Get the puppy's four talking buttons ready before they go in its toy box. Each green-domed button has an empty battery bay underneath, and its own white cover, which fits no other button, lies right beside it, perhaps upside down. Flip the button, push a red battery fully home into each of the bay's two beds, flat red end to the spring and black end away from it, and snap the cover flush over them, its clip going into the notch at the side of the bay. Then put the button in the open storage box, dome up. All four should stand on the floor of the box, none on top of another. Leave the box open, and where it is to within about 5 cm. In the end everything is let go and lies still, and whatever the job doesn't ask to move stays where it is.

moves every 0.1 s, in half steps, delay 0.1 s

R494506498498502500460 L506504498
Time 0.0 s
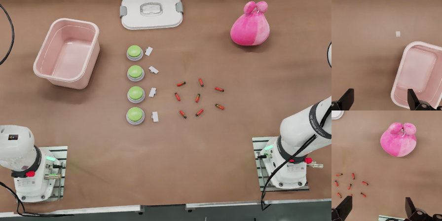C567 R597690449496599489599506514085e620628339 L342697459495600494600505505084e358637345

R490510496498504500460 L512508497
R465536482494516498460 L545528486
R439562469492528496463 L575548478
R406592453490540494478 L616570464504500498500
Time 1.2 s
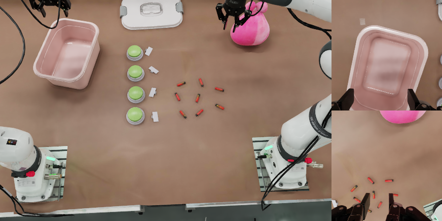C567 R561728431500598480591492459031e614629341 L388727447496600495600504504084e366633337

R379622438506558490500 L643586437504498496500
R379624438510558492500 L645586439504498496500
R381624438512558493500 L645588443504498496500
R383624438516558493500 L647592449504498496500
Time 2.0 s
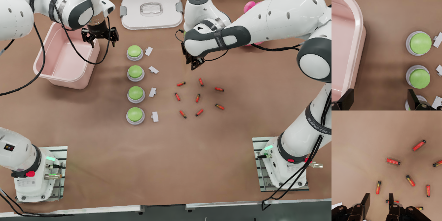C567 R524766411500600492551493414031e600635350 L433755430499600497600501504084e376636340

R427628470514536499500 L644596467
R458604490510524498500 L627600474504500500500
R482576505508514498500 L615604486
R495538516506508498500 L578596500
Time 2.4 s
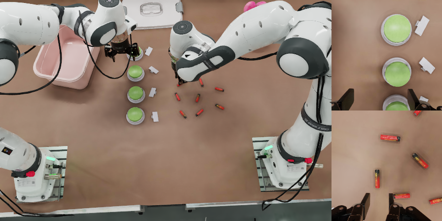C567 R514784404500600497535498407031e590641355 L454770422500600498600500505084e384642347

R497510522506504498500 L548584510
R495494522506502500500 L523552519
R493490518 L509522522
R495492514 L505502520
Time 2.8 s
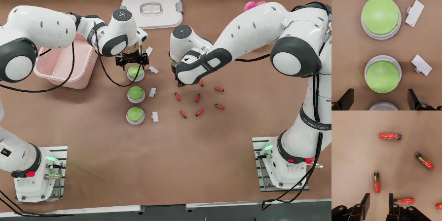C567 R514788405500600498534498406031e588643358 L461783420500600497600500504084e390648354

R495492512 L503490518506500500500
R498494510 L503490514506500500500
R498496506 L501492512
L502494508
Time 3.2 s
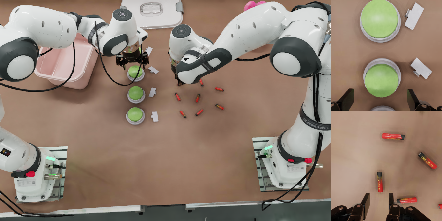C567 R513787406500600499533500406031e588643357 L462783421500600498600500505084e391649355

L500496504
hold
hold
hold
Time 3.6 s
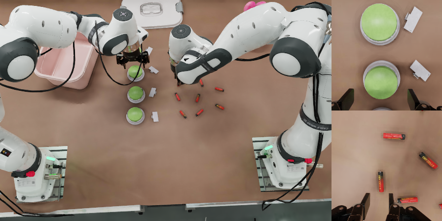C567 R513787406500600500533500406031e588643357 L462783422500600500600500505084e391649355

hold
R500508498500498500500 L498508500
R500520498500496498500 L498518500
R498540496500490498500 L496538502
R494562494498488500500 L496556502
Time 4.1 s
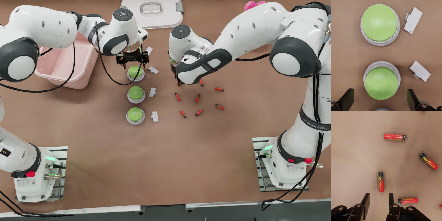C567 R513787406500600501534500406031e587644358 L462783423500600500600500505084e391649355

R492564494498490500500 L498560500
R494560496498490500500 L500556498
R494548500498492500500 L502544496
R494534504 L502532498
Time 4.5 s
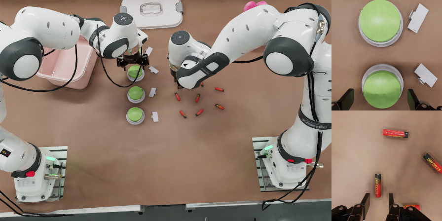C567 R513794405501600501538500407031e585646360 L461789423500600500600500505084e392652357

R494522506 L504520500
R494514506 L502514500
R494512504 L504510500
R494510504 L502510500
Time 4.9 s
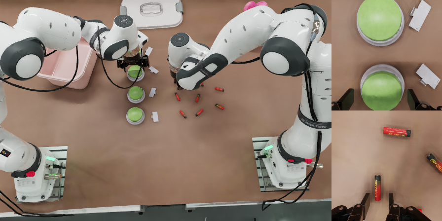C567 R513797405501600500538500408031e584648361 L461791423500600500600500505084e393653358

R496510502 L502510500
R496510502 L502510500
R498506502 L502510500
L502510500
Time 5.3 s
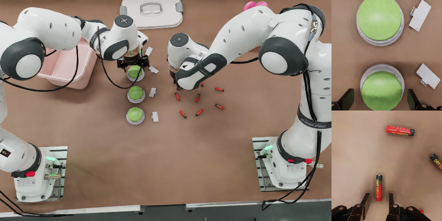C567 R512798406501600500540500408031e583649361 L461791423500600500600500505084e393653358

L502508502
L502504502
hold
L502498504
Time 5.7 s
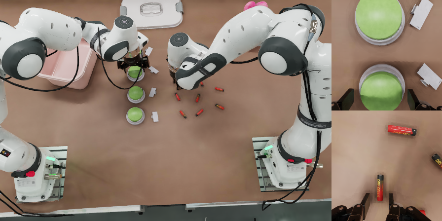C567 R512798406500600500540500408031e583649362 L461793422500600500600500505084e393654358

L502496502
hold
hold
hold
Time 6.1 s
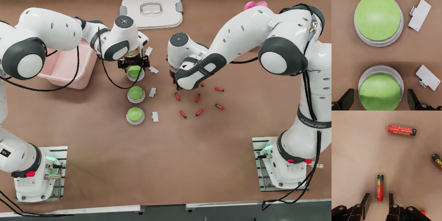C567 R512798406500600500540500408031e583649362 L461792423500600500600500505084e393654358

hold
R502502498498502500469 L498500498500500502460
R502502498498502500469 L498500498500500502460
R502502496498502500470 L498502498500500500460
R502504492498500500485 L498502498498500500460
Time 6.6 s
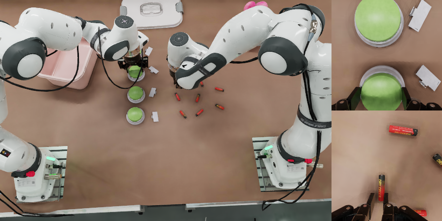C567 R512797407500600501540500408013e583649362 L461792423500600500600500505067e393654358

R502502492498500500491 L498502498498502500460
R502502492498500500491 L498502498498502500460
R502476492498500500491 L498492498
R502450492 L498482498
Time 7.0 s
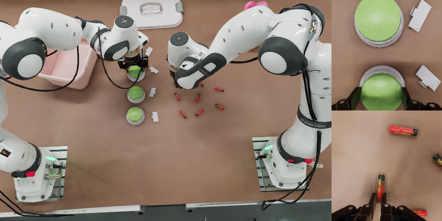C567 R512797407500600500540500408010e583649361 L461792423500600500600500505067e393654358

R502410492 L498446498
R502372494500500502491 L500408498
R498340496500504510491 L504378490500492496490
R498326496501506516491 L505360482500482490490
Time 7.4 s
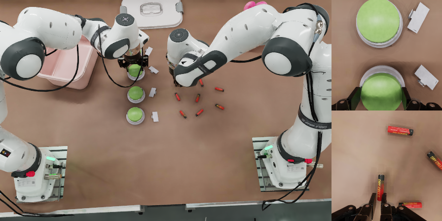C567 R511791406499600499539499408009e586646359 L462788424499600500600501505067e393652357

R504330494501508522491 L512358467497458474490
R510338490501508524491 L512368451494440460490
R515348487499510526491 L509374434488424451490
R515352487499510526491 L507378430484414449490
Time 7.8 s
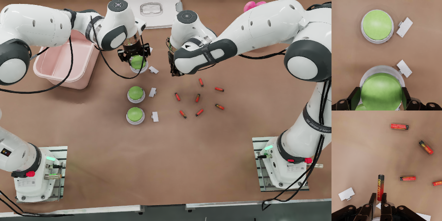C567 R506768407486599498535503406009e595637350 L468769422512599499596488525067e387644349

R513354487499510526491 L503376428478408449490
R513354487501510526491 L505374430474406449490
R511354485499510526491 L505374434470410449490
R511354485499510526491 L503376438466414448490
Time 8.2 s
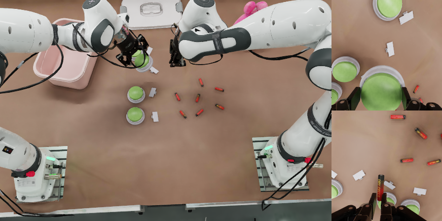C567 R505749407471596497528505404009e604631341 L474752413540591497569472567067e380635336

R509354484499510526491 L503380444463422444490
R509356484497510528491 L500384452461430440490
R509356484497510528491 L500392460461442430490
R511358485497508528491 L500396464464454424490
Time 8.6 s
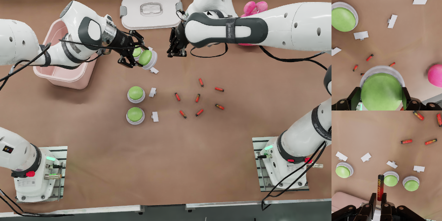C567 R502729406456590496522506403009e611628331 L479735405568574499528475593067e375630323

R509358484497508526491 L499400474468466414490
R507356484495508528491 L497402484472474407490
R501354484493508528491 L496406494479482397490
R497352484493508530491 L496410502485486393490
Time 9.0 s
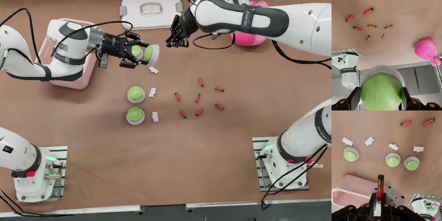C567 R501711405443582496516506401009e617627324 L484720400593536500504489599067e371629319

R495350484493508530491 L496418510491488387490
R493352484493506530491 L501430520494488386490
R491352482493506530491 L505442528496490384490
R491352482491506530491 L508450534494490382490
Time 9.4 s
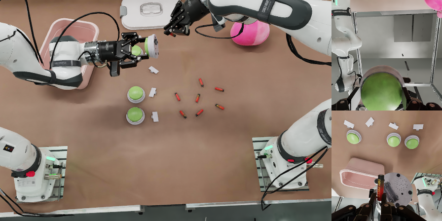C567 R498692405431572496510504401009e622626318 L486704396597476499500496600067e373633330

R485366481491504528491 L512454539493492388490
R479380481491504526491 L520456543491494391490
R465430482493504518491 L522466541494494414490
R455474482496502510491 L520474539497492434490
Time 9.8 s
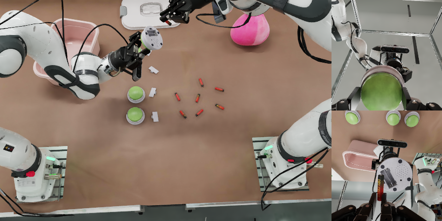C567 R495675404421562495507501400009e624627316 L486695397568427500501502600067e384648356

R461496486496502504491 L514486533500490462490
R466504494 L509488524501490480490
R476498499 L503488518502490492490
R486490501 L501488512502490498490
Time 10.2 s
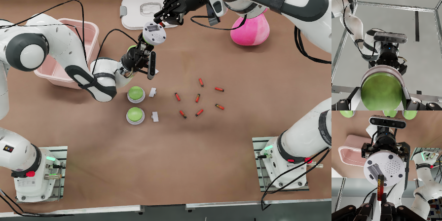C567 R490675401420560494507499400009e623627317 L488693400551414501502503600067e390661367

R490482502 L502490508502490500490
R492478502 L502494506500490500490
R492476502 L502494504500490502490
R492478502 L502496502500494502490
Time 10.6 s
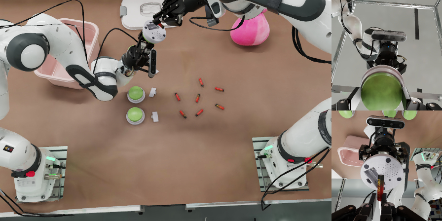C567 R490676402420560494507499400009e623626318 L488693401549413502500502600067e390661368

R492480500
R496488498
R498494498
hold
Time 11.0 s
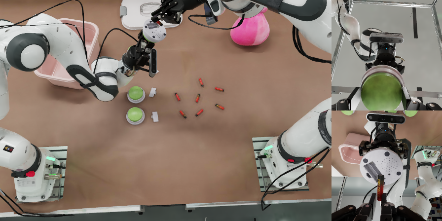C567 R489673402419559495506500400009e623626317 L488692402549413503498502600067e390661368

hold
R504502500
R504502500
R504502500
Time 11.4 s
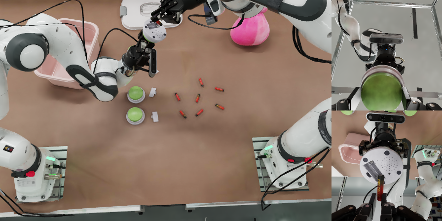C567 R488673401419559495506499400009e623626317 L488692401550413503498502600067e390661367

R504502500
R504502500
R504502500
R504502500
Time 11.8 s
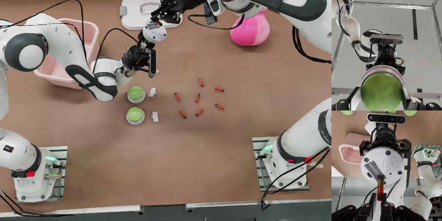C567 R488673401419559495506499400009e622626317 L488692401550414503498502600067e390660367

R504502500
R502506504 L498500504496504500490
R502508508 L498500504494508500490
R499512514 L498500504482530497490
R495518522502498500491 L498500502470550497490
R493522528 L500500502462564496490
R488524531 L500500500460570496490
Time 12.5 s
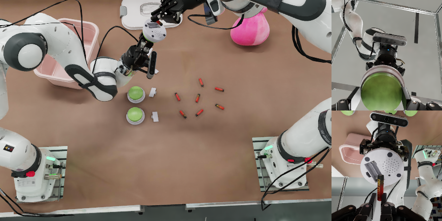C567 R488674402419559495505499400009e622626318 L488692402551414504512511599067e389660367

R488520531 L498502496470556497490
R487512529 L498504494480542497490
R489504523 L498504494488526497490
R489498517 L498504492494516498490
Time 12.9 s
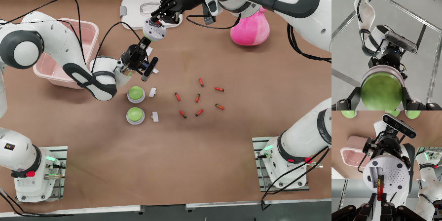C567 R488678405420560495505499400009e621626320 L488692403551414505535526590067e387660368

R491496514 L498504492498510496490
R491496512 L498504492500508496490
R494496510 L498504494500508496490
R494498510 L498504494500508496490
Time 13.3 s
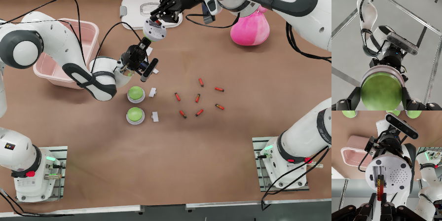C567 R488677406420560495505499400009e620626321 L488692402551414505538527588067e386660368

R494498510 L498504498500506496490
R494500506 L498504502
R496498502 L500504504
R496498498 L502502506
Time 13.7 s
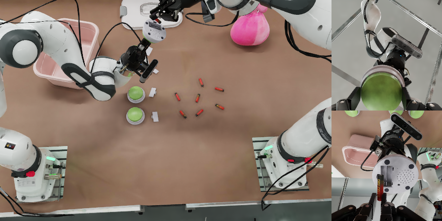C567 R487678407420559495506501400009e619626322 L488692401551414503541527587067e386660369

R498496496 L502500506
R500498494 L502498504
R502498494
R502500494
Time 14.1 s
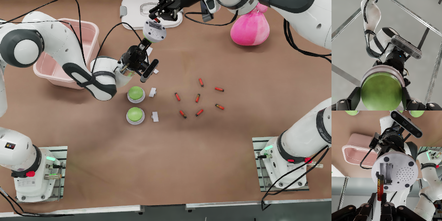C567 R486677408419559495506500400009e619626323 L488692402550414503541527587067e386662370

R502500494
R502500496 L500500496
R502498496
hold
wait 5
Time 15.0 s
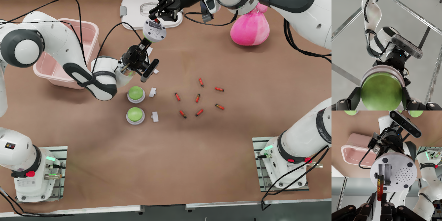C567 R486677407419559494507500400009e619626323 L488692402550413503542527587067e386662370

hold
hold
hold
hold
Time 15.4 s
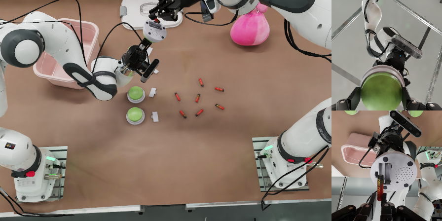C567 R486677407419559495507500400009e619626322 L488692402550413503542527587067e386662370

R502504500
R502504500
R502506500
R502510498
R500514498
R500518498
R498520498
R498522500
R498524500
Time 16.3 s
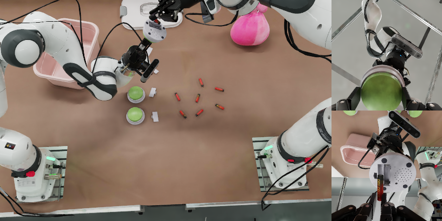C567 R487678407419559494507499400009e619626322 L488692402550413503542527587067e386662370

R496524502
R496520504
R496516506
R496512508
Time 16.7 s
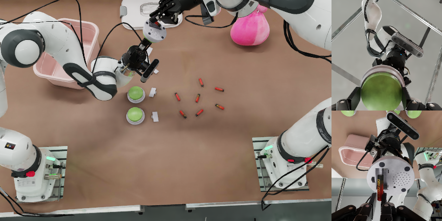C567 R487680406419559493508499400009e619626322 L488692402550413503542527587067e386662370

R496512508
R496510508
R494508506
R494506504
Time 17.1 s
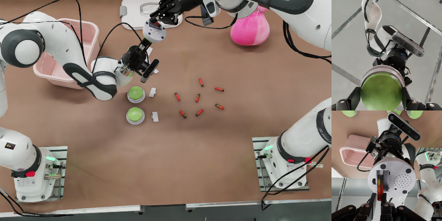C567 R487681406419559494507500400009e619626322 L488692402550413503542527587067e386662370

R496502504
hold
hold
hold
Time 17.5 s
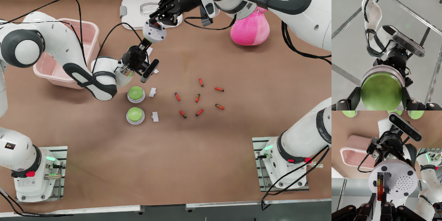C567 R486681407419559495507500400009e619626323 L488692402550413503541527587067e386662370

hold
hold
hold
hold
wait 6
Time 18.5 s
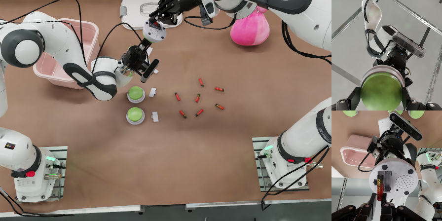C567 R486681407419559495507500400009e619626323 L488692402550413503541527587067e386662370

hold
R502504500
R502506500
R506508500
R508510498
R508510498
R508510498
R508510498500500498527
R508510496500500498527
R508510496500500498527
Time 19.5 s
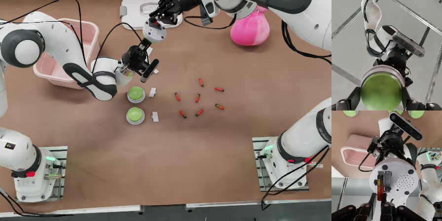C567 R486681407419558495506500400015e619626323 L488692402550413503541527587067e386662370

R506508496500500498516
R508500496500500498505
R510492496
R510488498
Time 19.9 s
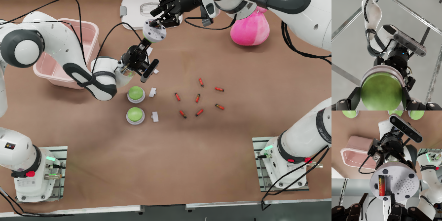C567 R487682407419559495506500400036e619626323 L488692401550413503541527587067e386662370

R510484498
R508488508
R503490518
R501490522
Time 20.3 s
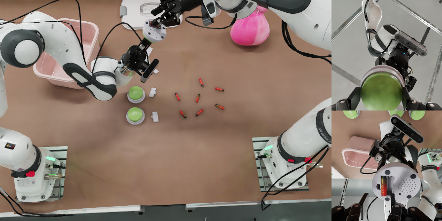C567 R488682409419559495506500400036e619626323 L488692401550413503541527587067e386662370

R497492522
R493492518
R491494514
R492494510
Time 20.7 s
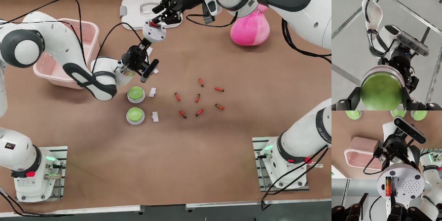C567 R488682411419559496505500400036e618627323 L488692401550413503541527587067e386662370

R494492508
R494492506
R494490506
R496492508
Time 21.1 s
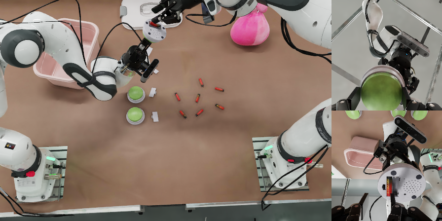C567 R488682411419559496505500400036e618627324 L488692401550413503541527587067e386662370

R498496508
R500502506
hold
hold
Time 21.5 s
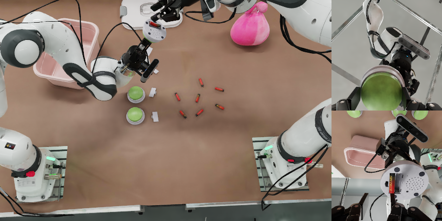C567 R487681412419559495507500400036e617627325 L488692401550413503541527587067e386662370

R500500496
R500498494
R500498494
R500498494
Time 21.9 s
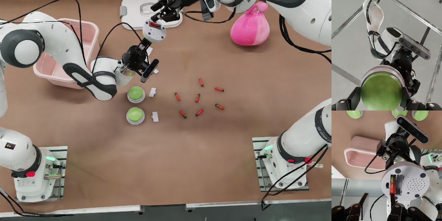C567 R487681412420559495507500400036e617627326 L488692401550413503541527587067e386662370

R500498496
R502498496
R502498498
R504498500
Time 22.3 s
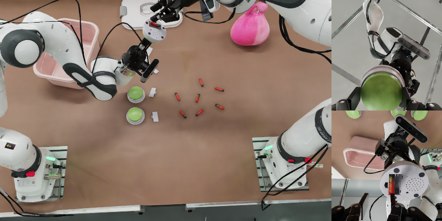C567 R487681412420559494507500400036e617627326 L488692401550413503541527587067e386662370

R504498500
R502500500
R498504500
R494508500
R492514500502498502500
R490518502
R488522503
R488526505
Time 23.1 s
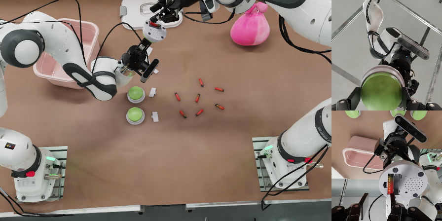C567 R487682411420559494507500400036e617627326 L488692401550413503541527587067e386662370

R486530505
R486528507
R488526507
R490522508
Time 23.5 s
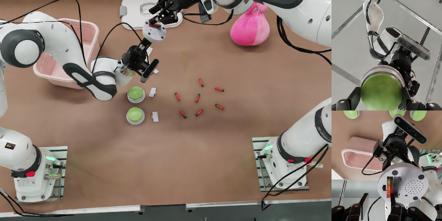C567 R486683411420560493507499400036e616627326 L488692402550413503541527587067e386662370

R490520508
R492514506
R492512506
R496498506
R500486508
R504476508
R506466506
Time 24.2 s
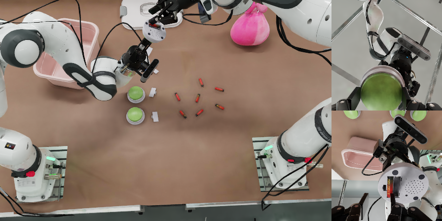C567 R486683411420560494507499400036e616627327 L488692402550413503541527587067e386662370

R506474504
R506484500
R506494498
R504500498
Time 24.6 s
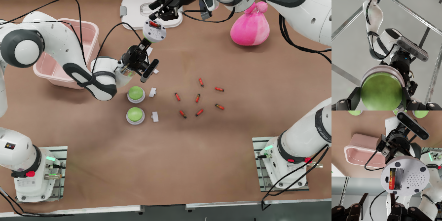C567 R486679412419559495507501400036e617627326 L488692402550413503541527587067e386662370

R504502500
R504502500
R504502500
R504500502
hold
